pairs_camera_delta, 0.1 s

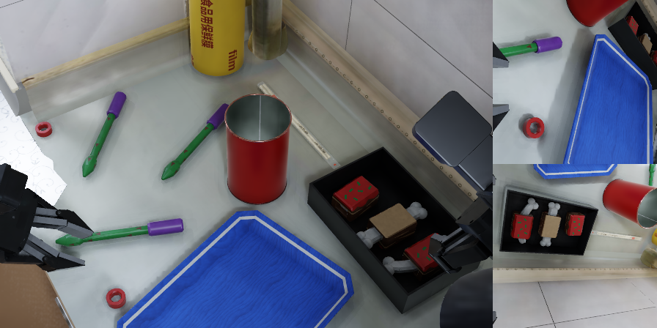R 234 43 730, -2 -1 100, 72 -70 0, 101. L -222 108 936, 75 38 54, -15 89 -42, 34. Camera 829, 0 -65 -76

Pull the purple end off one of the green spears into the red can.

R: position x=+0 y=+0 z=+0 rotation rx=+0.1 ry=+0.0 rz=+0.0 grip=-1 | L: position x=-29 y=-16 z=+8 rotation rx=-7.9 ry=-7.0 rz=-6.3 grip=+1
